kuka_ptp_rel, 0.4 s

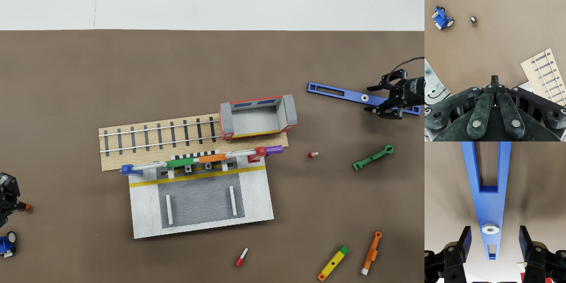R joints 123 -59 -122 -86 -20 122 99, 714 -470 25, 11 49 -87, -98 21 0, 60. L joints -22 -27 15 -130 6 104 -75, 417 402 259, 0 0 -100, 93 -37 0, 0. Camera 454 15 873, 15 -1 -99, 0 -100 1

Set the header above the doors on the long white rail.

R: PTP_REL {A1 -0.42, A2 -0.54, A3 0.69, A4 -0.09, A5 -0.95, A6 -0.10, A7 0.48}
R: GRIP(59.9)
